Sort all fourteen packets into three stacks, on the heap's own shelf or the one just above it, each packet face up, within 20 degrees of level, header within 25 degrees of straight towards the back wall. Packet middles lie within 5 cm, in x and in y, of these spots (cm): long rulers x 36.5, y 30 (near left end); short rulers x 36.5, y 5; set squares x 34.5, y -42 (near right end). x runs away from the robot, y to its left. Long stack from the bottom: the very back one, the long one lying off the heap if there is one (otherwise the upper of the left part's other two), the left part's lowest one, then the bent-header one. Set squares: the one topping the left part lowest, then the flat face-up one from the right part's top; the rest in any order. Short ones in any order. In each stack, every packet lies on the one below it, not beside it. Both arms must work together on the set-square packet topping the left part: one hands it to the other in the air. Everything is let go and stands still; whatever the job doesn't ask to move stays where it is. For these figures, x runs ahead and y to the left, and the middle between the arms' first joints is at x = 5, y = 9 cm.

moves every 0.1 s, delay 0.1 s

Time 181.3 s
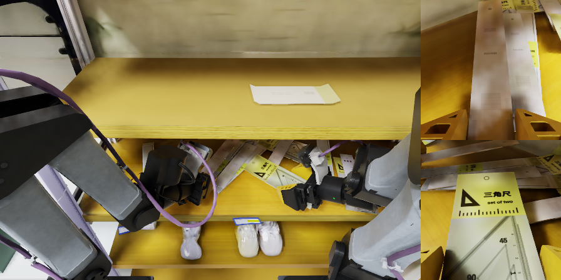C541 R546623352431542559566503575075 L494622357548547574583501445034

hold
hold
R500502499
R500502499
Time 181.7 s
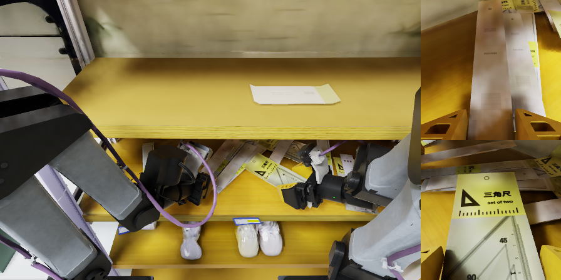C541 R546623353431541559566502575075 L494622357548547574583501445034

R500502499
R500502499
R501502499
R501502499
R501502499
R500502499
R500502499
R500502499
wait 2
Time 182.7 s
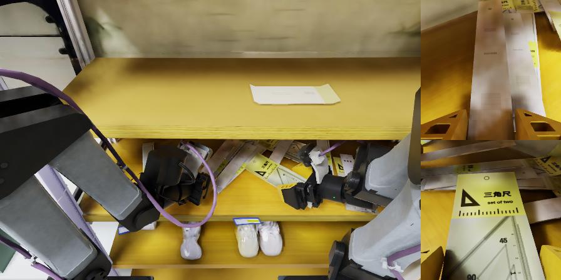C541 R546623353431542559566502575075 L494622357548547574583501445034

R502497499500501501490
R504493499501502502490
R508487499503504503490
R511482499505506504490
R515478498506508506490
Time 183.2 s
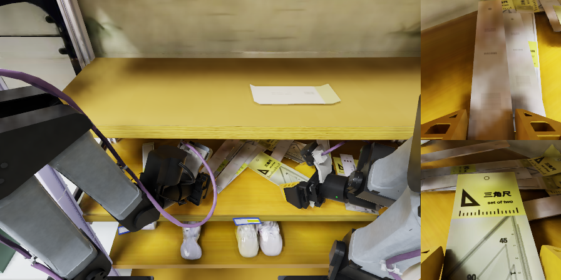C541 R549621353434542563569500572075 L494622357548547574583501445034

R516477496506509509490
R520481494504510510490
R523485493504511511490
R529492495502513510490
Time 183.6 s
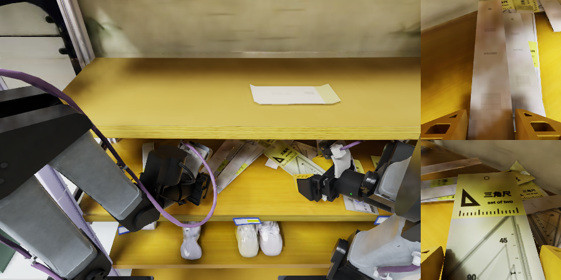C541 R558614354443535574578496562075 L494622357548547574583501445034

R533495498502514509490
R527497500502511507490
R529498503503511505490
R534498505503512503490
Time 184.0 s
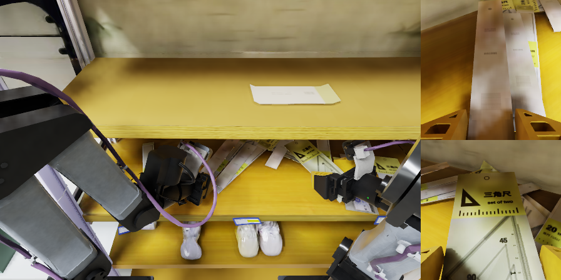C541 R569614354455532583588501547075 L494622357548547574583501445034

R540497506503513502490
R544495507503514501490
R548492509503515499490
R550492510502516498490
